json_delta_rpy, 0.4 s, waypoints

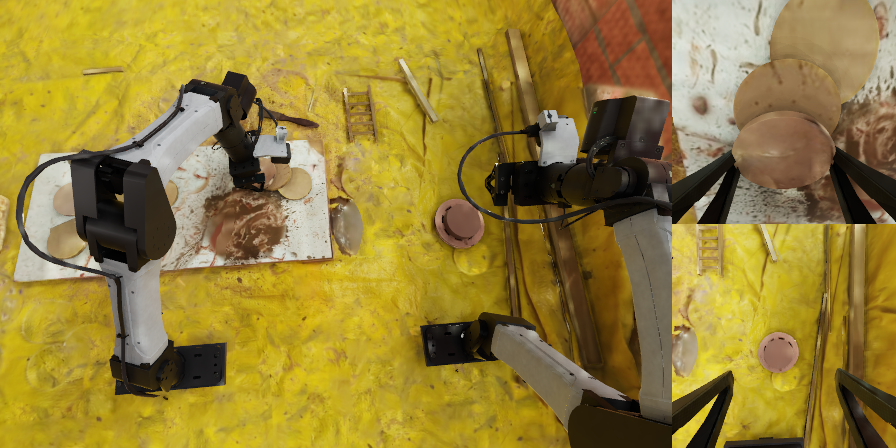R 273 -359 213, 46 -2 -89, 0 -100 2, 98. L 417 135 24, -8 -15 -98, -99 -10 9, 84. Camera 59 -8 719, 30 -5 -95, -8 -100 2

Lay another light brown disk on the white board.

{"right": {"position": {"x": 0.4, "y": 0.1, "z": 0.0}, "rotation": {"roll": -0.2, "pitch": 0.3, "yaw": 0.2}, "grip": 1.00}, "left": {"position": {"x": -10.3, "y": 22.3, "z": 41.4}, "rotation": {"roll": -0.1, "pitch": -0.2, "yaw": -0.2}, "grip": 0.78}}
